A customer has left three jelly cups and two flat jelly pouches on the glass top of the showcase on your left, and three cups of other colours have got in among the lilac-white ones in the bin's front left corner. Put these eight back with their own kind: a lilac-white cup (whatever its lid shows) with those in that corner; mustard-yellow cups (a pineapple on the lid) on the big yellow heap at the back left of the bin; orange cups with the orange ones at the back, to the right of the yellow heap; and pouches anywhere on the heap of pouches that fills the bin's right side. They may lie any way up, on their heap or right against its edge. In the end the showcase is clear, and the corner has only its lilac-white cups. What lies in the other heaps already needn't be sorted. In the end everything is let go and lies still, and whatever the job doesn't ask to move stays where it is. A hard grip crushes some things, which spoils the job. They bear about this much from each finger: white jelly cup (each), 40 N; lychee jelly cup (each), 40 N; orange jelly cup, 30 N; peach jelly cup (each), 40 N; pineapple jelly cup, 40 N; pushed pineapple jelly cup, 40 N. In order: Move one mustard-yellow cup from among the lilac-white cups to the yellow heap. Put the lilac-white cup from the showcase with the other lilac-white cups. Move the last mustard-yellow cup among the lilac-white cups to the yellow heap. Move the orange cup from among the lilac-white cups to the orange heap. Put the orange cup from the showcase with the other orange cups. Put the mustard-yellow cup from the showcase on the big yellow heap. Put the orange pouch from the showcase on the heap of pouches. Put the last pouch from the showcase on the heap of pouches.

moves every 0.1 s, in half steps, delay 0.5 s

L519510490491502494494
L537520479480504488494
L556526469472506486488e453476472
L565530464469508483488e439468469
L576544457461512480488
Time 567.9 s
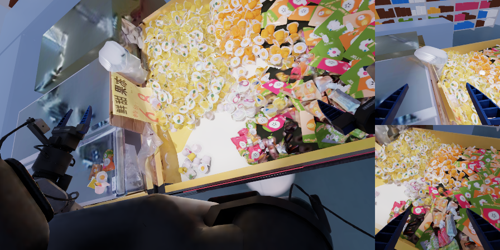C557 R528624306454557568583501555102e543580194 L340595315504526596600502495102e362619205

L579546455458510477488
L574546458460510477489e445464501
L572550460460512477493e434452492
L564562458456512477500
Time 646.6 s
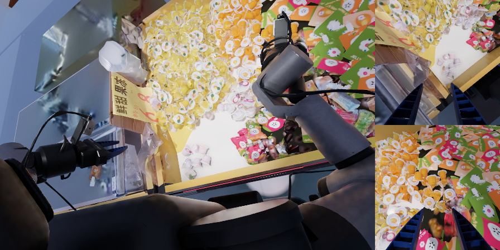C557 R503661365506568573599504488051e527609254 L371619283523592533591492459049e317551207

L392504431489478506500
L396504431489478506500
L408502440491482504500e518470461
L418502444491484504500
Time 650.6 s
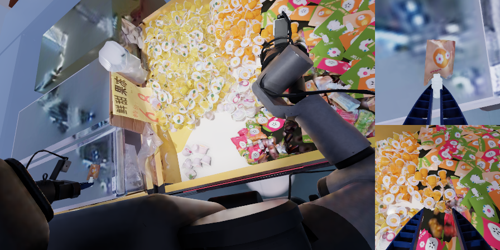C557 R503661365506568573599504488051e527609254 L310638249501599517600500495011e326550178

Le500488500
hold
hold
hold
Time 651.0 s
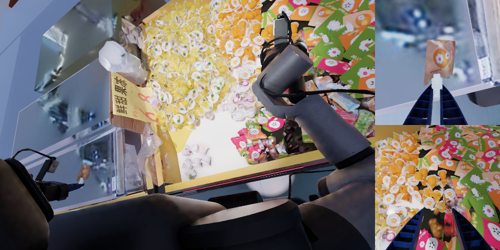C557 R503661365506568573599504488051e527609254 L310626248501599517600500495010e327549175

L535494519509506494500
L570488537519512488500
L598482551528518481500
L609480557531520480500
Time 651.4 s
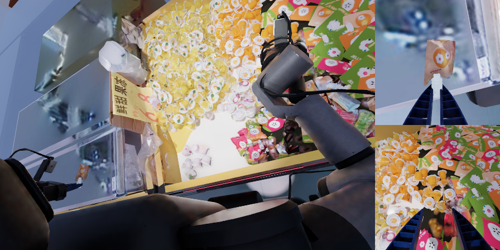C557 R503661365506568573599504488051e527609254 L310625248501599517600500495010e328548175

L616486559531520478500e509526486
L621492558533520478500
L622502554534522476500
L626510553534522474500
L624522550522520484500
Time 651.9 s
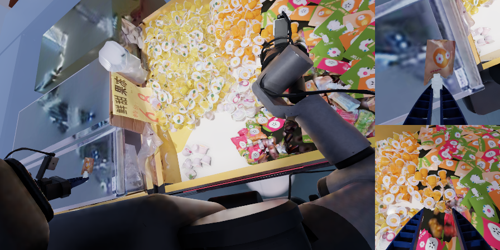C557 R503661365506568573599504488051e527609254 L325622256513594530599491485010e329551172

L623530546511520494500
L622540542505524503500e450492592
L621548537501524506500e446484624
L619556537500524508500
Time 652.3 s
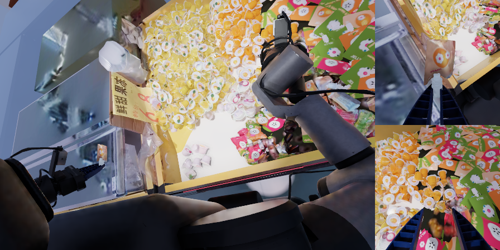C557 R503661365506568573599504488051e527609254 L346621267530583546594483469010e330557170

L613562534502524509500
L619570537502522509500e523670595
L630570541503524507500e552680595
L627566539503522505500
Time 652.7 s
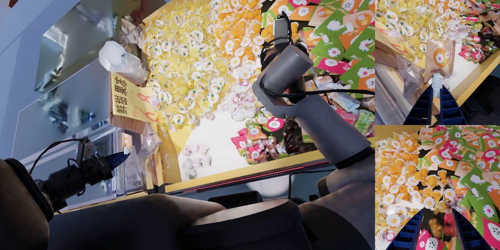C557 R503661365506568573599504488051e527609254 L373628278542576550587482454010e324561183

L615568536503520505500
L614570532501520506500
L612570533501520506500
L612570533501520506500
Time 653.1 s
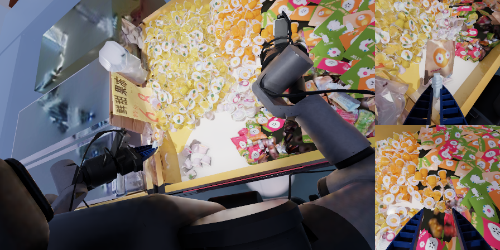C557 R503661365506568573599504488051e527609254 L394642284542579543581488443010e323578204

L610572531500518508500
L610570531500520508500
L610570531500520508500
L603568534500518508500e605524553
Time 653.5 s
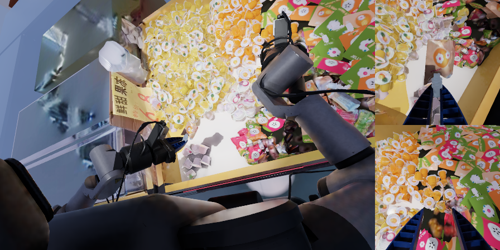C557 R503661365506568573599504488051e527609254 L416657292544581538573493432010e338602220

L602566531501518506500e606514551
L585562526501514504500
L565560520501512506500
L542560513501506504500
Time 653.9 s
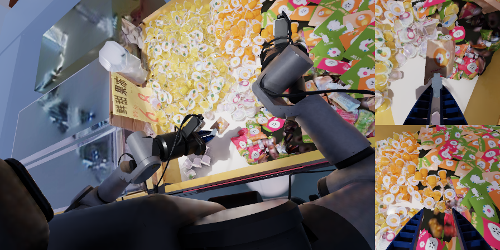C557 R503661365506568573599504488051e527609254 L438672298544584532564496423010e356612234

L529560510
L511554506e529490518
L509542504e522488521
L505520503500502502522
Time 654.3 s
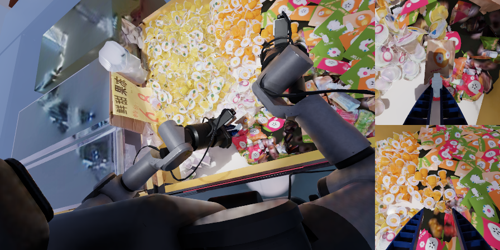C557 R503661365506568573599504488051e527609254 L456686304544585528555499416010e375614243

L504506499500502500522
L504498501500502500515
hold
hold
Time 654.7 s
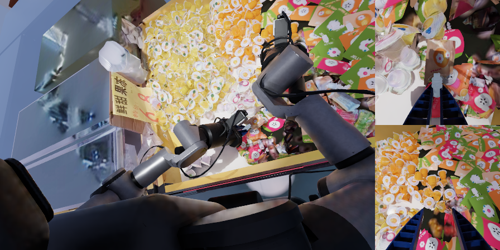C557 R503661365506568573599504488051e527609254 L460696306544586528554500416010e383614246

hold
hold
hold
hold
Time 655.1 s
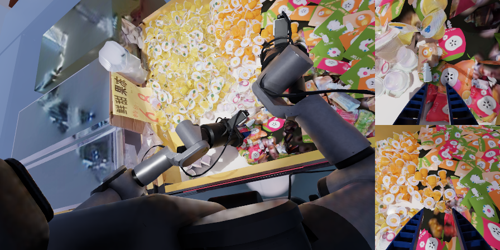C557 R503661365506568573599504488051e527609254 L461699306544586527553500416031e385613248

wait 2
L495474497
L488448491
L478420489
L472408486
L466394485
L463390482
L464400484
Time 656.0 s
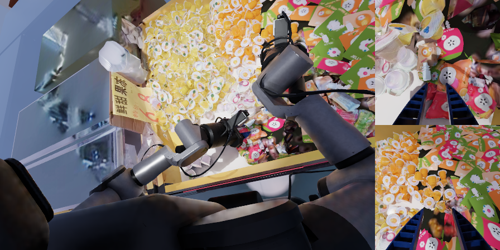C557 R503661365506568573599504488051e527609254 L460695305543586526553499415031e382612248

L470410488
L475430491
L481444494
L488470498e477480512
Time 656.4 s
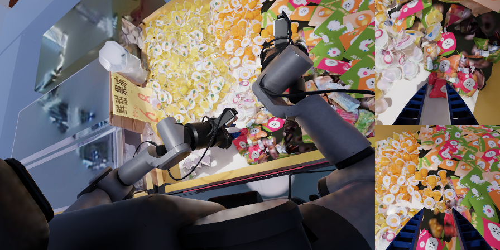C557 R503661365506568573599504488051e527609254 L455677301543586526553499415031e371611248

L496488501e485484511
hold
hold
hold
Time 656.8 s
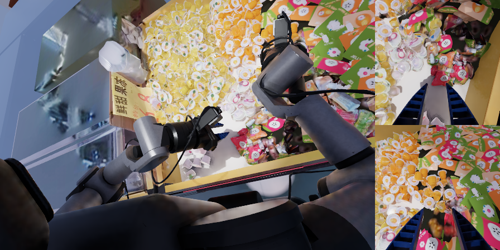C557 R503661365506568573599504488051e527609254 L449660298543586526553500415031e363607248

hold
hold
hold
hold
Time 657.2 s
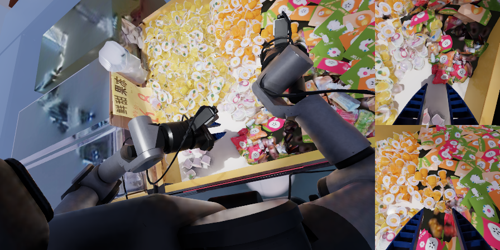C557 R503661365506568573599504488051e527609254 L448658298543586527553500415031e361605250

hold
hold
hold
hold
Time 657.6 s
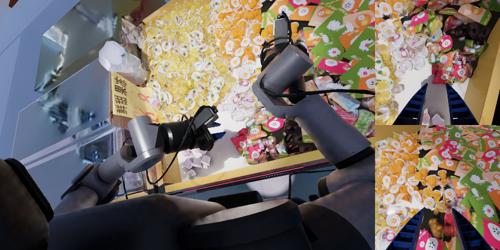C557 R503661365506568573599504488051e527609254 L448658298543586527553500415031e360605250

hold
hold
hold
hold
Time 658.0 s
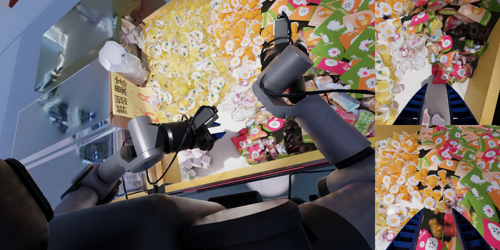C557 R503661365506568573599504488051e527609254 L448658298543586527553500415031e360605250

done
